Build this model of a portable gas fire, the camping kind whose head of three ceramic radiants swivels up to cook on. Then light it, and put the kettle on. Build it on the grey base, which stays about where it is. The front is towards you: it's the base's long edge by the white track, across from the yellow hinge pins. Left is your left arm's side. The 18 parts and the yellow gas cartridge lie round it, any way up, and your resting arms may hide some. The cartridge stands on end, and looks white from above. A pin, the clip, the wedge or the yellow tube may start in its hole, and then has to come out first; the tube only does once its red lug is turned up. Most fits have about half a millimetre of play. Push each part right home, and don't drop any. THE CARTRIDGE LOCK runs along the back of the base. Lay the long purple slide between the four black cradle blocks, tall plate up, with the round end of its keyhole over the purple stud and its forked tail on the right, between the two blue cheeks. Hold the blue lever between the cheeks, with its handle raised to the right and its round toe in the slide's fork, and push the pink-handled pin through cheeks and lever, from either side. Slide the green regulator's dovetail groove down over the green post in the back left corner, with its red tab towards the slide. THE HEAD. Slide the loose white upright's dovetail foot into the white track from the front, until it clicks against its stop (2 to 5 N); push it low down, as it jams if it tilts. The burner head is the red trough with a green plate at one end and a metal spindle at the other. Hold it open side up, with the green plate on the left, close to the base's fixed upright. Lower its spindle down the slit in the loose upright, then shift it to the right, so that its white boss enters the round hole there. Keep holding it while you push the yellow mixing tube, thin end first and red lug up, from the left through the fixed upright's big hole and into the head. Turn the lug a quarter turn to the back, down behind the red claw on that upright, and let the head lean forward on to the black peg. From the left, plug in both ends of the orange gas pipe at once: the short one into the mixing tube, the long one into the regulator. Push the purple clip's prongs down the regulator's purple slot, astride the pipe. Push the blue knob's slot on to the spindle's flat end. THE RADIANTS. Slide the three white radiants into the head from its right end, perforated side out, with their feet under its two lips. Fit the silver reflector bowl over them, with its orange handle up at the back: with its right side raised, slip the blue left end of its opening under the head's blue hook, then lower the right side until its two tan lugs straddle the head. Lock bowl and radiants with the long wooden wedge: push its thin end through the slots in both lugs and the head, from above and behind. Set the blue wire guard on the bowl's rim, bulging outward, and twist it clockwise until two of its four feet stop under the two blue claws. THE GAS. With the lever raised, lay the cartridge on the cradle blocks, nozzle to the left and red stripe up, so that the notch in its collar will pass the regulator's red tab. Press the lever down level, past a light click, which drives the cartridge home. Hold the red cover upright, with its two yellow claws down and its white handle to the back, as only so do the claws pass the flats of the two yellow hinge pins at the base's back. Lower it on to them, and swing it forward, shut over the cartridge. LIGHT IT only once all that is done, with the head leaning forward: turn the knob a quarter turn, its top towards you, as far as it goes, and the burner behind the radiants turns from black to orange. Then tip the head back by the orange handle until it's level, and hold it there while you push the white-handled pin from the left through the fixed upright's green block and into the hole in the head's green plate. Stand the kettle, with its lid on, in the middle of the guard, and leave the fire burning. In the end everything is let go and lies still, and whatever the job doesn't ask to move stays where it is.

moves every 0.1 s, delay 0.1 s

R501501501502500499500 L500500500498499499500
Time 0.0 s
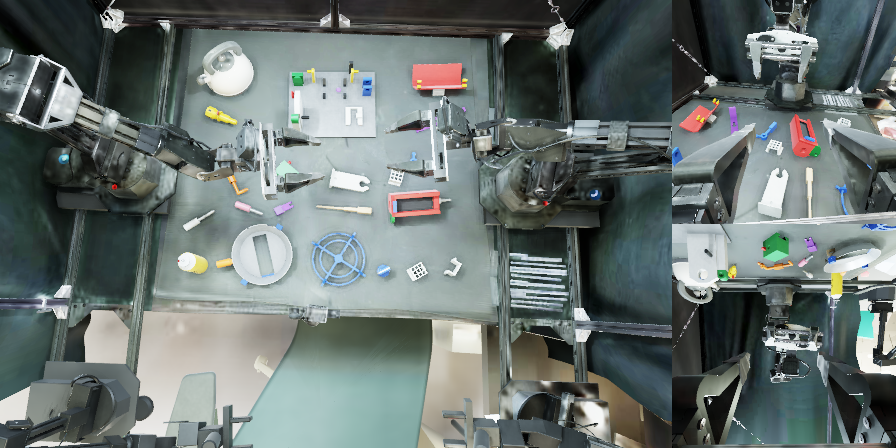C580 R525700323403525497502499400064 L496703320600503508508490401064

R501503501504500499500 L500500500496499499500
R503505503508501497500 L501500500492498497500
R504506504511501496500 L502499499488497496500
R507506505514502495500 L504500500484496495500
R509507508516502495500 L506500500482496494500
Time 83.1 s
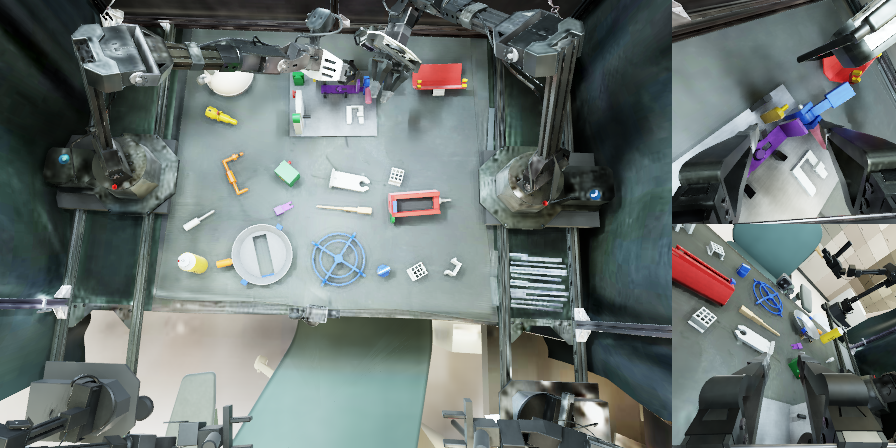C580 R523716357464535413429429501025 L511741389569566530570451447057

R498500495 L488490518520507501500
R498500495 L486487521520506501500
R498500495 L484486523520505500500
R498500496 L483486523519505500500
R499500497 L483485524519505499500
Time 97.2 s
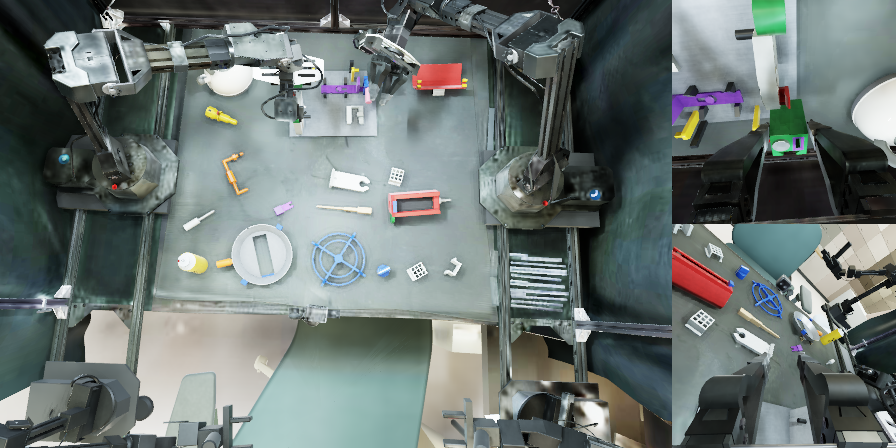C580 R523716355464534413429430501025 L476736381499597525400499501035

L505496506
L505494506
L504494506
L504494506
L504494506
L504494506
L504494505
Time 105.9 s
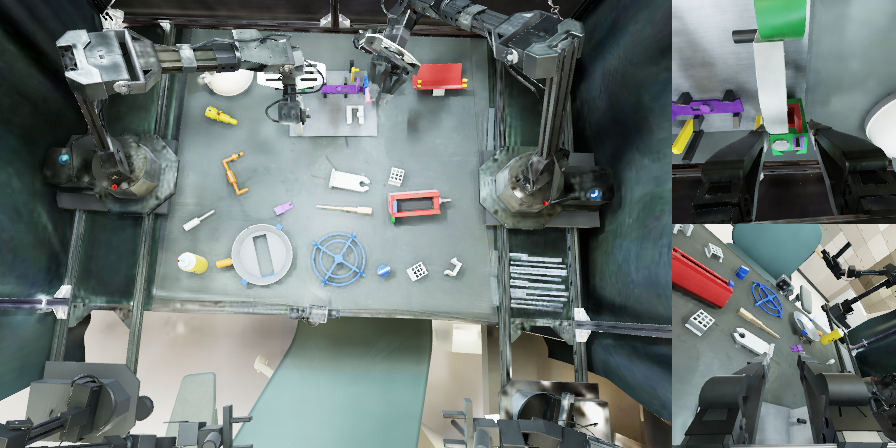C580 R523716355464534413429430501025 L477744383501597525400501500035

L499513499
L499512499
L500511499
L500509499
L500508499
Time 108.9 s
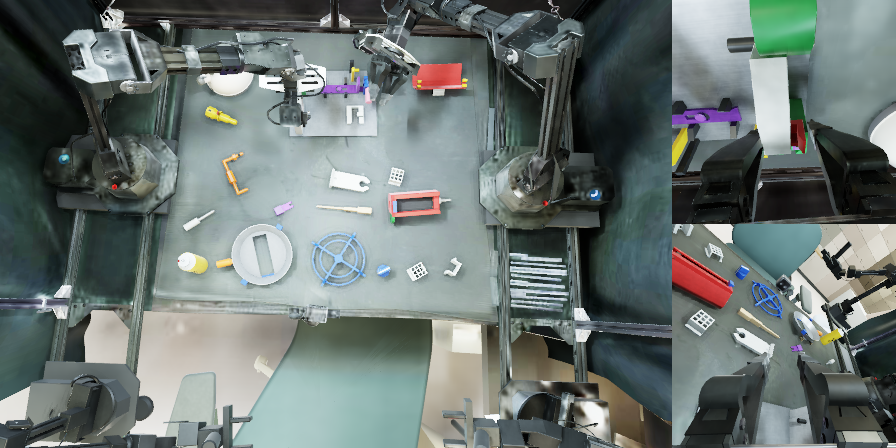C580 R523716355464534413429430501025 L477747383501597525400501500036

L501498501
L501498501
L501498501
L501498501
L501498501
L501498501
L501498501
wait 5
R500501500502501500500
R500502500504502500500
R500502499508504500500
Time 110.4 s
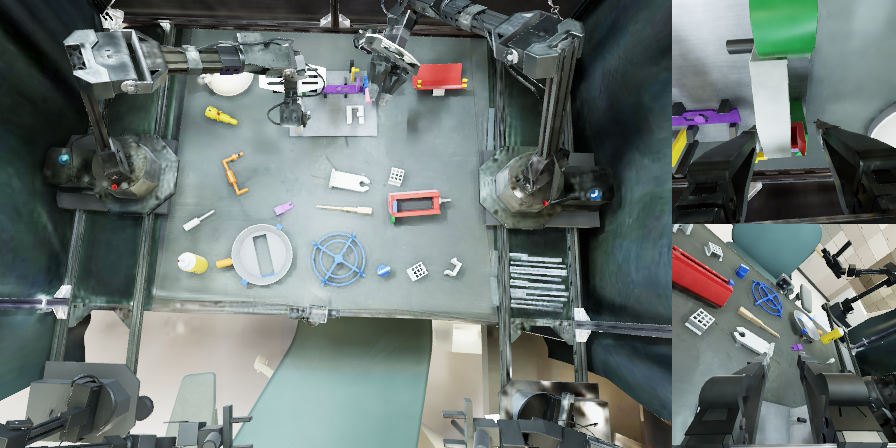C580 R523716355464535414429430501025 L477748383500597524400500500049

R500502498512506500500
R499504497517507501500
R499506496519508501500
R498507493521506501500
R498508492521505501500
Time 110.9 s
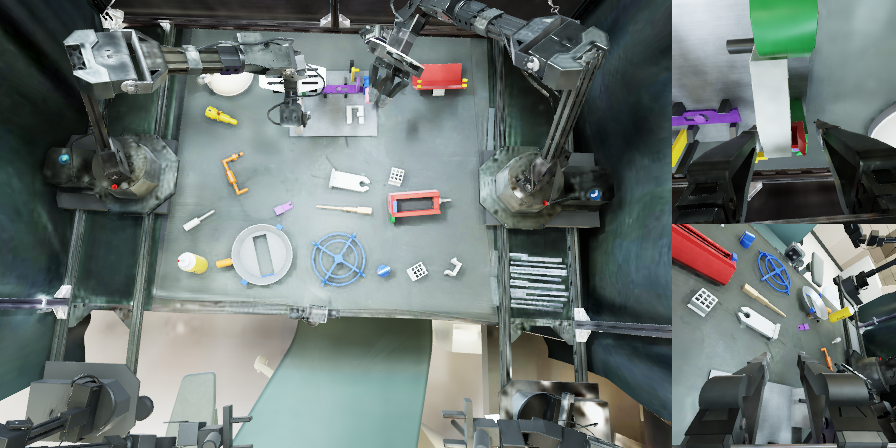C580 R522718355456552427428431494025 L477748383500597524400500500049

R497511490522504501535
R497513488522503502535
R496514487523501502522
R496516486522500502505
R496517484522498502500 L499497499
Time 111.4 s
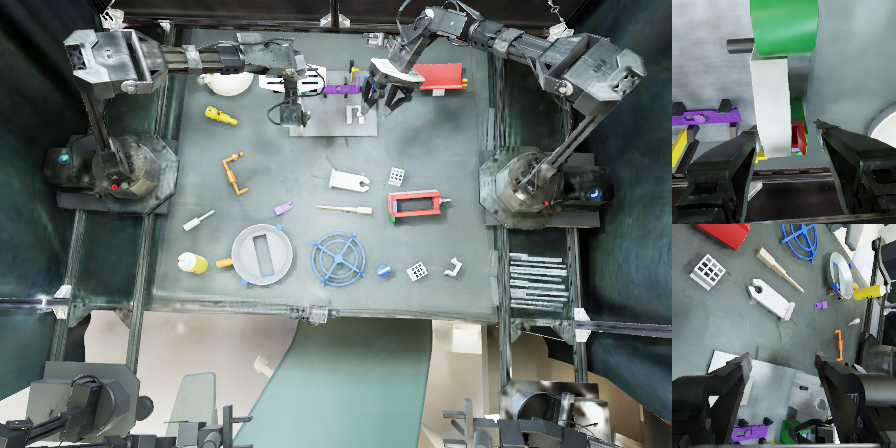C580 R520723350451572451429434475059 L477748383500597524400500500049

R496518484522497503500 L500493498
R496519483522495503500 L500482495499499499500
R495520483521494503500 L501472491498498498500
R496519484519494503500 L504465485495496496500
R496518484518494503500 L507463479492494495500
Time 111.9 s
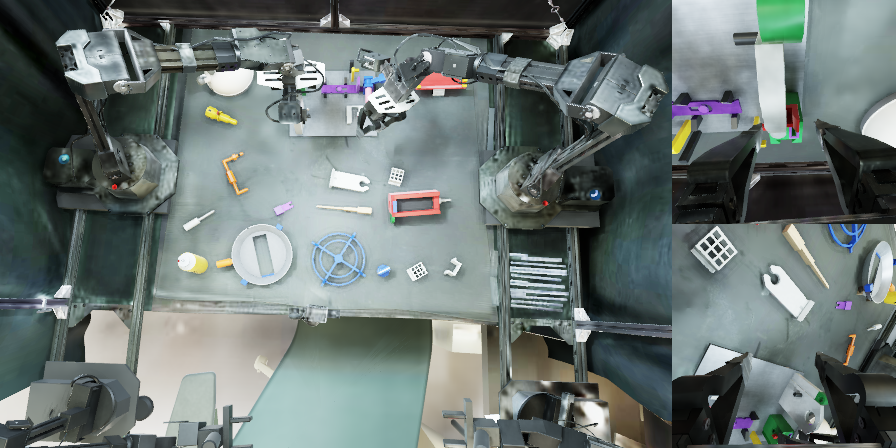C580 R518730342450582472434443451060 L477742382500597523400501497049

R498515489514495502500 L506470481493495496500
R498514489513494502500 L508473476492494495500
R498515490513494503500 L511473470490492495500
R497515489513494503500 L512473468490491494500
R497514489513494503500 L514476465490491494500
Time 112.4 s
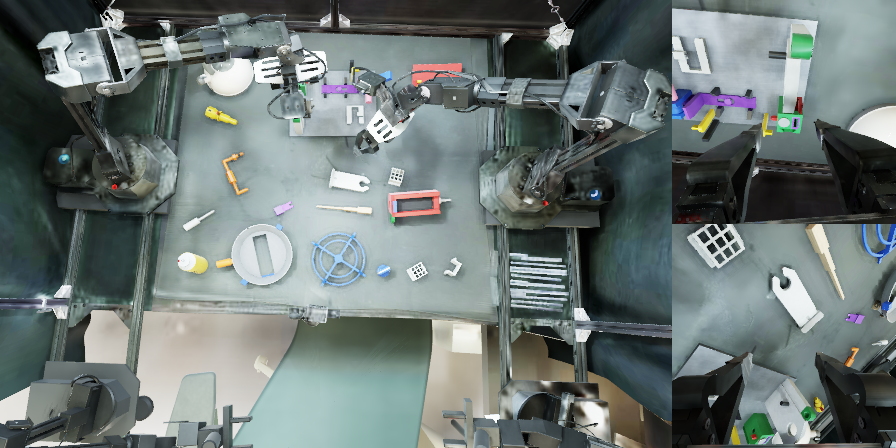C580 R516735337448584484440451436060 L479730374504599512401506487049

R497514488514493503500 L516479463489491494500
R497514488513493503500 L517482462489492494500
R497514488513492504500 L518486460489491494500
R497515489514492505500 L519490458488490493500
R498515490512494504500 L516493463489492494500
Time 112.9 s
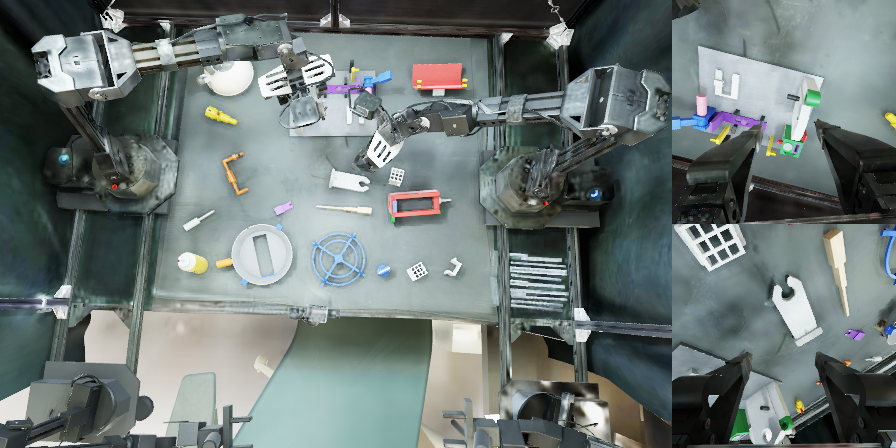C580 R514739332444583495450462422060 L484722360511599498405510471049

R498516489512493504500 L517501465489492493500
R498517490513492503500 L516508468489491493500
R499517491511494502500 L512512471490492495500
R500515492510494503500 L508515477491493496500
R500515494510495503500 L505517481492494497500
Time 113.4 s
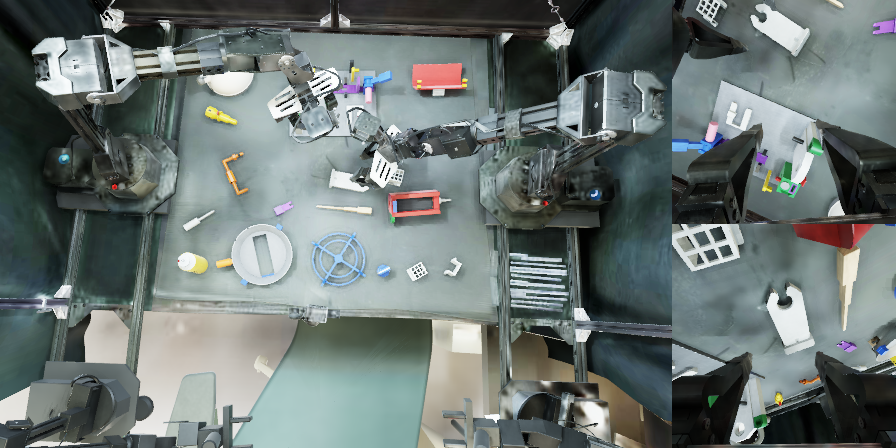C580 R512743326437578504463474411060 L492723347523596485411514456049

R501514495509495502500 L504518484493495498500
R501513495507495502500 L502517486494496499500
R501511497505496501500 L500515489495497501500
R501512496507495502500 L500514491496498501500
R501513495510494503500 L499515491496498501500
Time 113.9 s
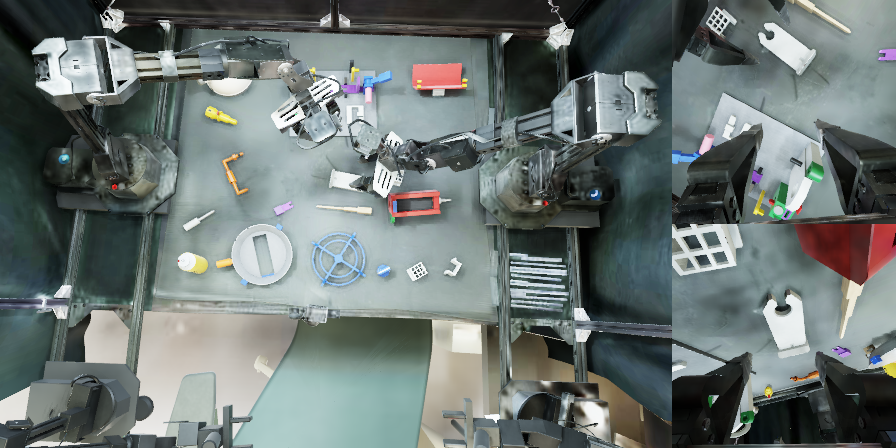C580 R511744324433574508469482407060 L494726343529594480415515450049

R500513493511493505500 L499516491496498501500
R501512494512493506500 L498514492497499502500
R501511495513492507500 L497512493497499503500
R501510497510494505500 L497511494498500503500
R502509497507495504500 L497510494498500502500
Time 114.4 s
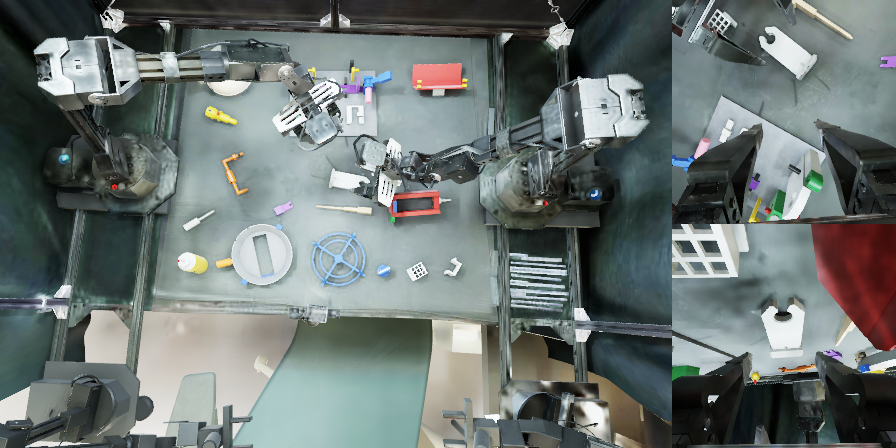C580 R510746322425565512479495402060 L495728342530593478416515448049

R503509499504497501500 L497510495
R503508499 L497509494
R503508499 L497507495
R503508499 L499505497
R503508499 L500503498
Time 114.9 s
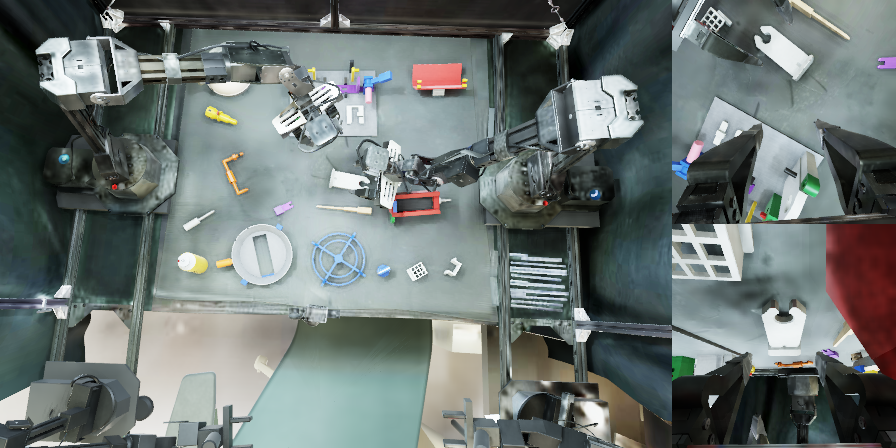C580 R510747322422562513482499402060 L494730341529593477416513447049

R502506499
R501504500
hold
hold
hold
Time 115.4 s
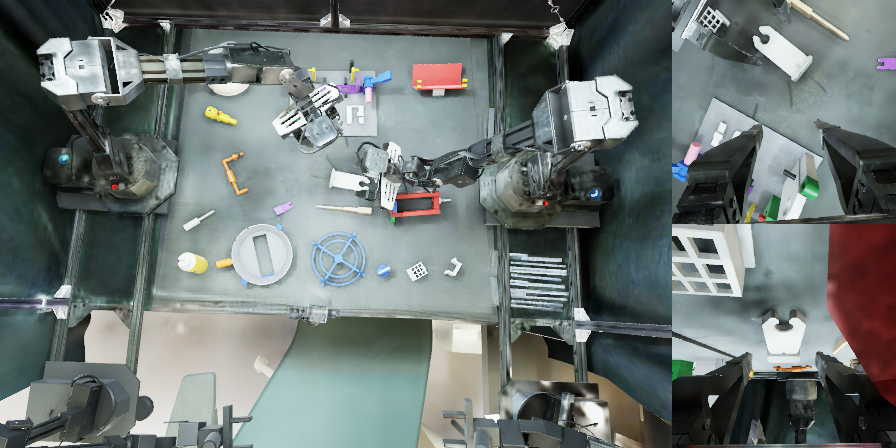C580 R511748322423563513483500401060 L494731341528593476416512447049

hold
R499502500
R497503501
R493505501
R488506502500501501500
R484506503
R484504503
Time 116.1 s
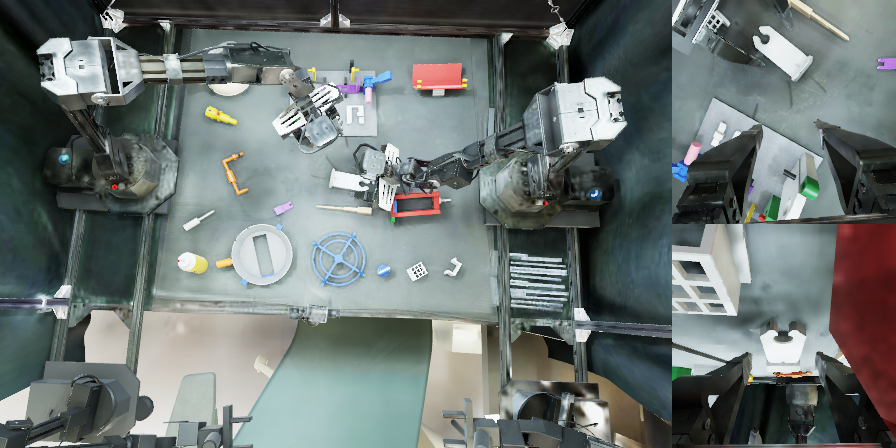C580 R510751322424564513483500401060 L494731341528593476416512447049

R485503503
R487501503
R488501504500501501493
R488501505500502502493
R489500505
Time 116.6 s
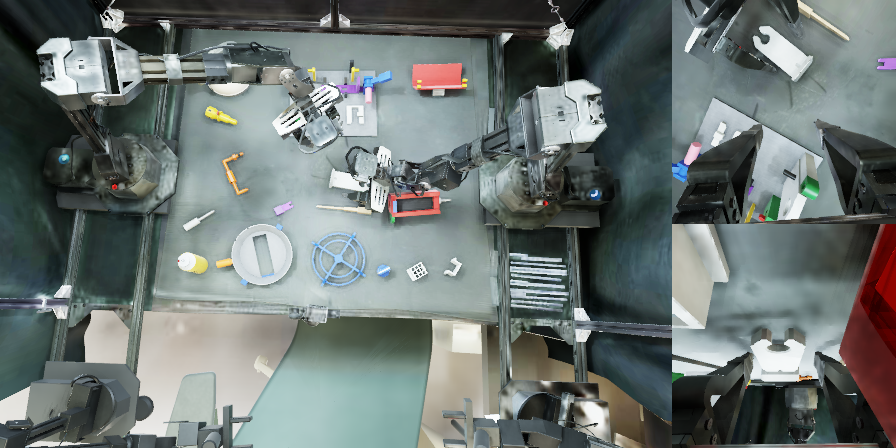C580 R506755322424564513483500401056 L494731341528593476416512447049

R491500505
R492500505
R495500505
R496500504
R497500504
